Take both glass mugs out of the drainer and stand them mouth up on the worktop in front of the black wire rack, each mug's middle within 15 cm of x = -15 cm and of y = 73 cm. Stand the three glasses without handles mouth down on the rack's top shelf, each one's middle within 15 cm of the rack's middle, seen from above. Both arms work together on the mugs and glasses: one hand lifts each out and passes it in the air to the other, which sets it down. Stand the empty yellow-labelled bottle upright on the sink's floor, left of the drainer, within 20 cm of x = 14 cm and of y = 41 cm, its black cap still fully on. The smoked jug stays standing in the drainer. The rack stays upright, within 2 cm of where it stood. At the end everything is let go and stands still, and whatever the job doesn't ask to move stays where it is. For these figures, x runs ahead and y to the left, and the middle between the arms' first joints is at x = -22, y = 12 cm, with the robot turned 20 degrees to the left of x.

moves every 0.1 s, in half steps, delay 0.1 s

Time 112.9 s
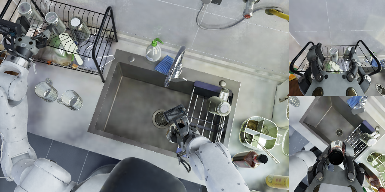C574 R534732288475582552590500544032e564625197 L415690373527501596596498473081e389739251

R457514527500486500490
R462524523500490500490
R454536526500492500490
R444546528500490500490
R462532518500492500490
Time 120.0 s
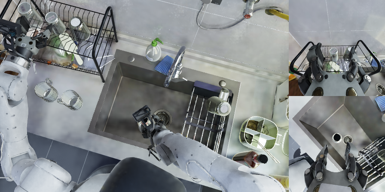C574 R509767295468581550583499556057e572655232 L415690373527501596596498473081e389739251

hold
hold
hold
hold
hold
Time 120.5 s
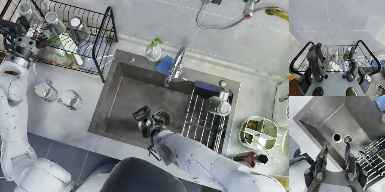C574 R509767295468580550583499556057e572655232 L415690373527501596596498473081e389739251

hold
hold
hold
hold
hold
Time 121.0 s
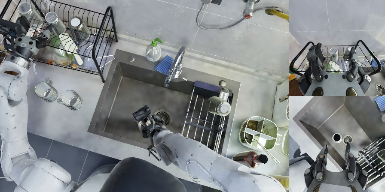C574 R509767295468580550583499556057e572655232 L415690373527501596596498473081e389739251

done
